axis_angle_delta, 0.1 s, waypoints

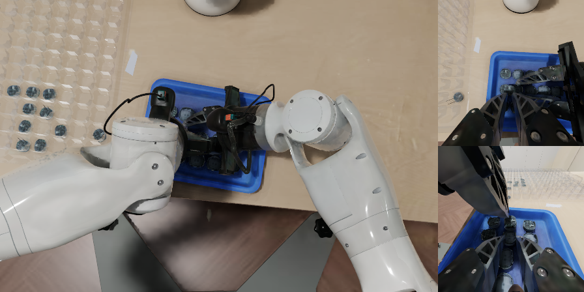R 470 63 17, 2 79 -61, 100 -2 0, 25. L 460 91 61, 34 -4 -94, -7 -100 2, 8. Camera 296 19 869, 18 -1 -98, 5 -100 2

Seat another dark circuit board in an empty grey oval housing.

right position: 0.0 0.0 0.0; rotation: -0.27 0.15 0.95 0.7; gripper: 2.1
left position: -0.1 -1.1 -0.5; rotation: -0.65 0.32 0.68 0.1; gripper: 0.4
